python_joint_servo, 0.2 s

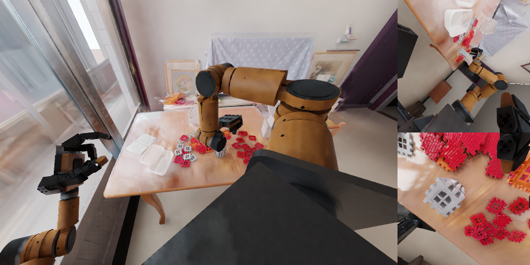R joints -4 80 99 92 95 -83 -15, 493 -614 76, -15 -2 -99, 45 89 -8, 50, tips -93 -73 150, -112 -134 149, -79 -142 150, -38 -90 42, -19 -109 34. L joints -90 -103 -95 93 21 43 89, 523 40 329, -39 -92 2, 92 -39 10, 69, tips -93 70 152, -117 143 154, -92 160 151, -37 91 42, -18 109 35. Torso joints 477. Base. Head -38 42. Camera 79 -39 686, 59 -46 -66, -61 -79 0
right.servo_j([-0.068, 1.394, 1.731, 1.610, 1.665, -1.447, -0.259])
right.gripper.move(0.050)
right.move_thumb(-0.093, -0.073, 0.150)
right.move_index(-0.112, -0.134, 0.149)
right.move_middle(-0.079, -0.142, 0.150)
right.move_ring(-0.038, -0.090, 0.042)
right.move_little(-0.019, -0.109, 0.034)
left.servo_j([-1.571, -1.793, -1.658, 1.617, 0.367, 0.743, 1.552])
left.gripper.move(0.069)
left.move_thumb(-0.093, 0.070, 0.152)
left.move_index(-0.117, 0.143, 0.154)
left.move_middle(-0.092, 0.160, 0.151)
left.move_ring(-0.037, 0.091, 0.042)
left.move_little(-0.018, 0.109, 0.035)
torso.move(0.477)
base.move(0.000, 0.000, 0.000)
head.move(-0.663, 0.734)

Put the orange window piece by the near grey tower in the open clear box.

right.servo_j([-0.036, 1.375, 1.719, 1.630, 1.653, -1.444, -0.274])
right.gripper.move(0.049)
right.move_index(-0.112, -0.134, 0.148)
right.move_ring(-0.038, -0.091, 0.042)
left.gripper.move(0.068)
left.move_index(-0.118, 0.143, 0.154)
head.move(-0.661, 0.733)
